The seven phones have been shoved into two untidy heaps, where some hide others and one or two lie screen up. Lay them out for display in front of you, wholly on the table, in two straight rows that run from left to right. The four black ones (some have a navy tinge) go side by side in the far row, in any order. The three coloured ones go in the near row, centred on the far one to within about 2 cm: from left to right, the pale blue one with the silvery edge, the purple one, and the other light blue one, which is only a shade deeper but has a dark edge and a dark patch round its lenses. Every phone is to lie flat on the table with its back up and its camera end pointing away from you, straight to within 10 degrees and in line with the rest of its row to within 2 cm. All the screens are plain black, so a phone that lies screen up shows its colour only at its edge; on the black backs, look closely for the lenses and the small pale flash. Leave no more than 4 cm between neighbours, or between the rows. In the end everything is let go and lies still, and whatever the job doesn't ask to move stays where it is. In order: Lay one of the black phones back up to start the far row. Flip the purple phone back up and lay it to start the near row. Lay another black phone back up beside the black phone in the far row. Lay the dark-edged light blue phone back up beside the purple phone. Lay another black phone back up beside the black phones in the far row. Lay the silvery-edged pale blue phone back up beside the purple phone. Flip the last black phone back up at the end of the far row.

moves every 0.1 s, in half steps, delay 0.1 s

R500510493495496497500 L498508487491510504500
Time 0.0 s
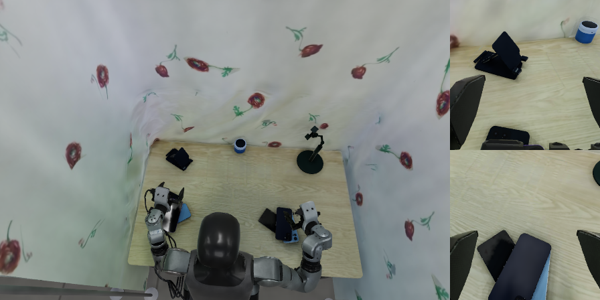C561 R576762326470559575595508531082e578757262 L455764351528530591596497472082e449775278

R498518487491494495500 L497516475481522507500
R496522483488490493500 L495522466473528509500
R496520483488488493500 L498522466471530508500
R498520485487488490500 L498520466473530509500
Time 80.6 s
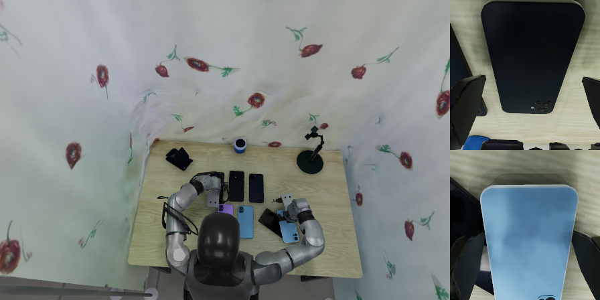C561 R578802326502600506599498512070e581735291 L495799362500596527400499505081e466732322

R441458501502466504490 L460468485498500499500
R427472500502456504490 L454474483
R429478496501454503490 L455476486501500498500
R430484499501454503490 L453478488
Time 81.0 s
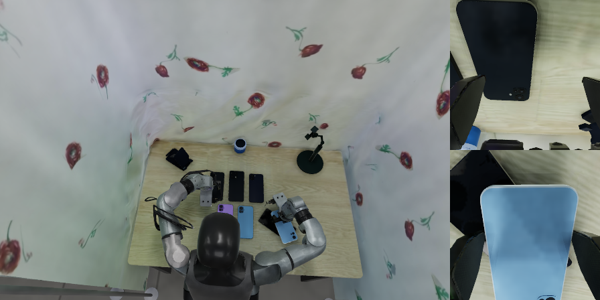C561 R566797325498600507594500534070e581733292 L486794360500596527400499503081e457726321

R434486497502454501490 L455480489
R441488497503454499490 L460482489500502500500
R441488497501452498490 L462484489
R443490498501452498490 L462484489500500500500
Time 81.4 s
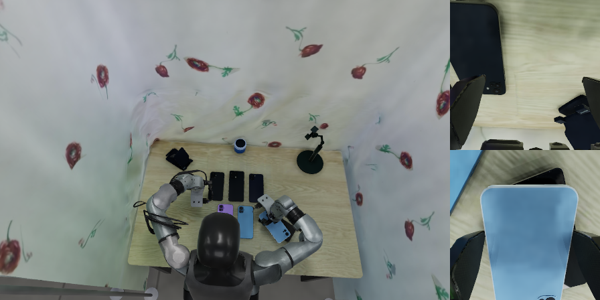C561 R554796325495600506580501559070e578733296 L477790358500596527400499502081e450723317

R444492496501452498490e478484531 L461484490
R449494495502454497490e479480530 L466486491
R447496495503454499490 L468488492
R444500491499454502490 L468488492
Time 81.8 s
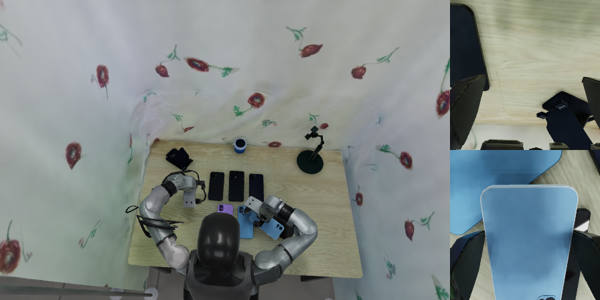C561 R544796323494600504560500580070e574732301 L470788357500596527400499501081e445721314

R448496496500454500490 L469488493500500500500
R448494501503454499490 L472490492e476502483
R451494500503454499490 L472490492e477504484
R452496501503454499490e466478528 L475488494
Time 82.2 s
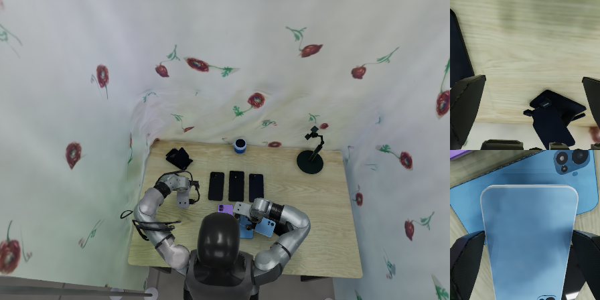C561 R534796322493600502535501594070e568732307 L464786356500596527400499500081e442721311

R452496501502454501490e462476528 L475488494
R452498498500454500490 L477490495
R451500496500454500490 L478490498501500498500
R451498500503452499490 L479492499
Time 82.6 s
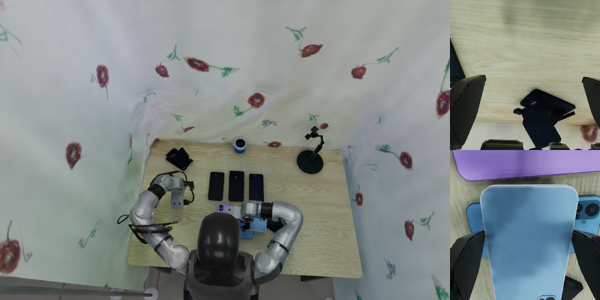C561 R525796321492600499507501600070e561729311 L459785354499596527400499501081e439720309

R454498502503452499490 L478492498
R454498502502452501490 L479492496
R454498502502454501490 L479492496503498499500
R456498503502454501490 L480492497
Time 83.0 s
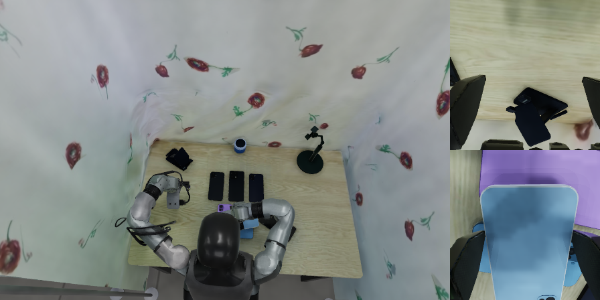C561 R516797320492600496477502597070e554728315 L455783354499596528400499500081e437720307

R455498505503454499490 L482494498
R455498505503454499490 L485496498
R455498505503454502490 L480494497
R458498507503454502490 L483494497
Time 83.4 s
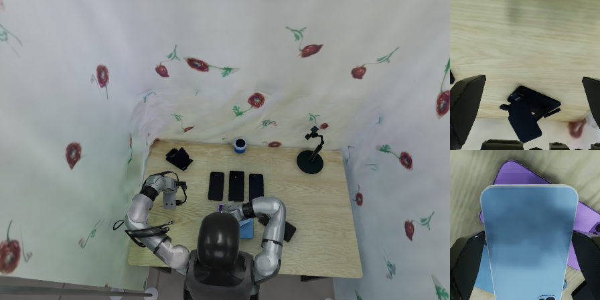C561 R508798319493600494450502587070e546726316 L452782354499596528400499500081e436720305

R456498506503452502490 L483496497
R456498506503452499490 L485496498
R456496506503452499490 L483496497
R458496507504452500490e469508500 L485496498
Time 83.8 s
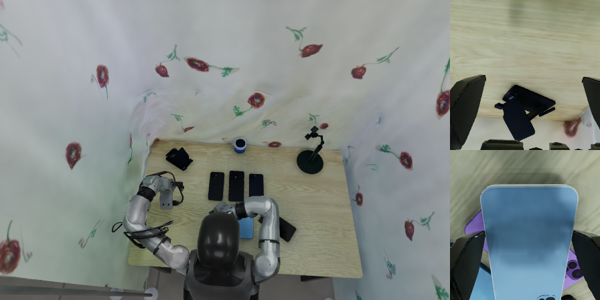C561 R501799318494599491427502569070e540727317 L449782353499596528400499500081e435719304

R460496508504452500490e472510499 L485496498
R457496509504454500490 L487496499
R453494508503452502490 L487498499
R454496509503454502490 L487498499
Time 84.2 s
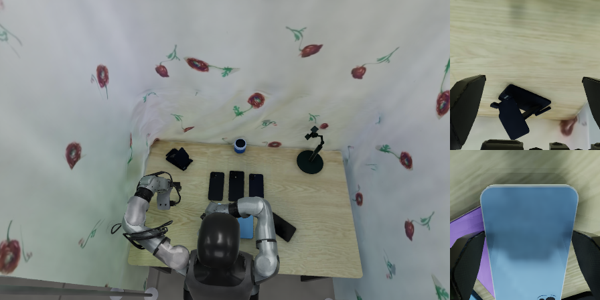C561 R494800317497599490412502548070e534729317 L447781353499596528400499500081e435719303

R460498511504454500490 L487498499
R463500510504454500490 L489496498500498500500
R468498511504458500490 L491498499
R477498511504470500490 L494498499
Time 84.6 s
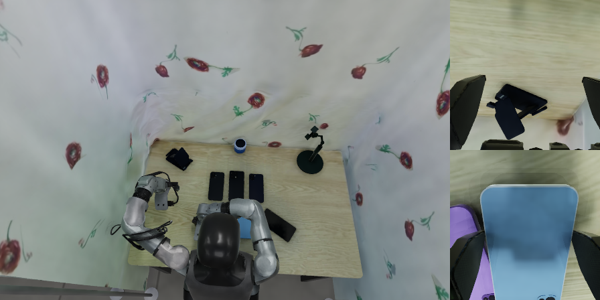C561 R486801316498599489402500518070e527731315 L445781352499596528400499499081e434719303

R487502513503482499490 L494498499
R493508512503490499490 L496498500
R496510510503494499490 L496500500
R496508510503494499490
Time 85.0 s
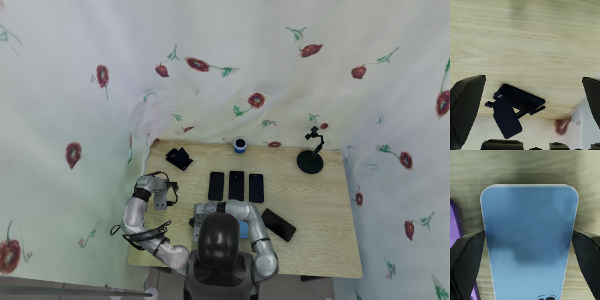C561 R484803316499599489400500509070e524733314 L444781352499596528400499499081e434719302

R496508510503494499490 L497500501
R495508509504494500490 L496500500
R496506510 L497500498
R498502511
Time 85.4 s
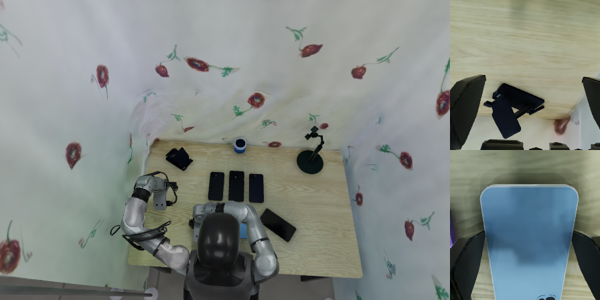C561 R484805316500599489400500506070e523735313 L443780352499596528400499499081e434719302

R498498508
R499496506
R500496504
R500496504
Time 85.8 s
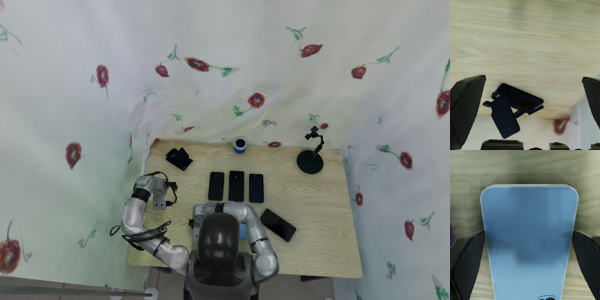C561 R483805317500600490400500506070e523735313 L443780352499596528400500499081e434719302

R500496504
R500496504
R500496504
R500496504
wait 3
